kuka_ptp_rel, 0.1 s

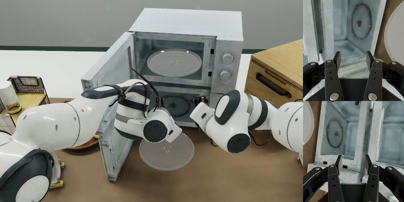R joints 7 -3 18 -120 -147 172 62, 592 -63 273, 88 34 -34, 32 9 94, 50. L joints -65 -1 29 -123 85 151 -15, 603 69 237, 87 2 -50, -49 -5 -87, 50. Camera -266 -16 967, 78 11 -61, 11 -99 -4

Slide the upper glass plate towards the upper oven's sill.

R: PTP_REL {A1 -0.43, A2 0.73, A3 -0.30, A4 2.28, A5 2.26, A6 0.80, A7 -2.60}
R: GRIP(50.8)
L: PTP_REL {A1 0.45, A2 1.21, A3 0.04, A4 2.50, A5 -3.34, A6 0.47, A7 3.47}
L: GRIP(51.0)
